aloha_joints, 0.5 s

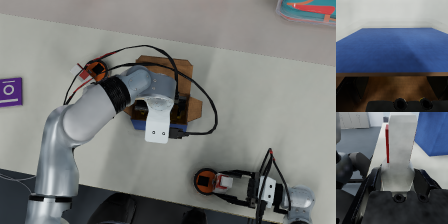R joints -36 -56 84 40 86 -59 92, 199 -126 40, -8 98 -17, 100 7 -2, 42. L joints -102 31 -111 38 -3 -43 -55, 315 49 56, 0 -1 -100, -17 99 -1, 72. Camera 115 -26 899, 24 7 -97, 28 -96 0
[-1.785, 0.539, -1.931, 0.670, -0.055, -0.759, -0.968, 0.88, -0.632, -0.984, 1.459, 0.698, 1.510, -1.033, 1.603, 0.51]

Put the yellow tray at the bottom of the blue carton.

[-1.760, 0.519, -1.935, 0.700, -0.028, -0.759, -0.942, 0.73, -0.632, -0.985, 1.472, 0.700, 1.505, -1.011, 1.604, 0.34]
